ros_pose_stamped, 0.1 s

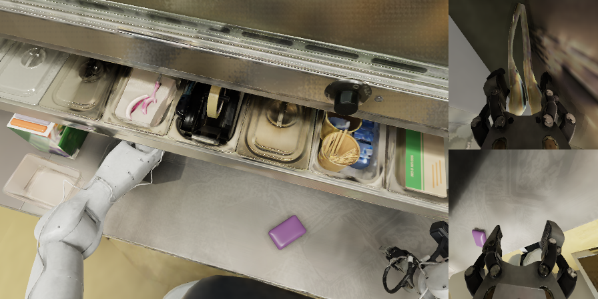R 338 -368 97, 32 -2 -95, -57 -80 -17, 83. L 727 361 48, 98 8 -20, -21 8 -98, 67. Camera 182 27 864, 41 11 -91, 26 -97 0
right_pose: {position: {x: 0.3380, y: -0.3679, z: 0.0966}, orientation: {x: -0.937, y: 0.311, z: -0.156, w: 0.041}}
right_gripper: {position: 0.0835}
left_pose: {position: {x: 0.7267, y: 0.3612, z: 0.0482}, orientation: {x: -0.544, y: 0.551, z: -0.407, w: 0.484}}
left_gripper: {position: 0.0672}

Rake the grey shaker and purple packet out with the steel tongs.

right_pose: {position: {x: 0.3378, y: -0.3678, z: 0.0965}, orientation: {x: -0.937, y: 0.311, z: -0.156, w: 0.041}}
right_gripper: {position: 0.0843}
left_pose: {position: {x: 0.7295, y: 0.3481, z: 0.0488}, orientation: {x: -0.552, y: 0.544, z: -0.400, w: 0.489}}
left_gripper: {position: 0.0284}
